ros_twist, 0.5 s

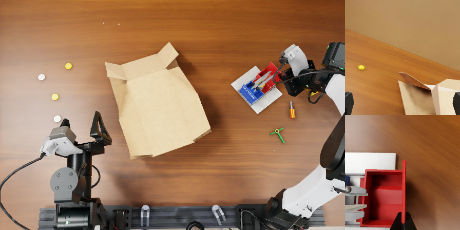R 421 -316 57, 48 35 -80, 60 -80 1, 3. L 242 263 185, 100 6 -7, 8 -94 34, 92. Camera 29 37 896, 30 -1 -95, -1 -100 0

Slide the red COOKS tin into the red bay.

right_twist: {linear: {x: -0.017, y: 0.015, z: -0.002}, angular: {x: 0.00, y: 0.00, z: -0.01}}
right_gripper: {position: 0.000}
left_twist: {linear: {x: 0.000, y: 0.000, z: 0.000}, angular: {x: 0.00, y: 0.00, z: 0.00}}
left_gripper: {position: 0.092}
